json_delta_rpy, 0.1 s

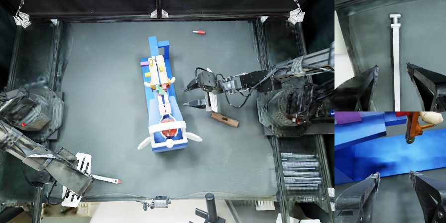R 45 -94 70, -4 85 -52, 100 3 -4, 44. L -228 281 54, 5 44 -90, 98 -20 -4, 44. Camera -198 -18 812, 25 -1 -97, -2 -100 1

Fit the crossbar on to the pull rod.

{"right": {"position": {"x": -6.4, "y": -18.2, "z": -2.4}, "rotation": {"roll": -5.8, "pitch": 0.9, "yaw": -3.4}, "grip": 0.76}, "left": {"grip": 0.74}}
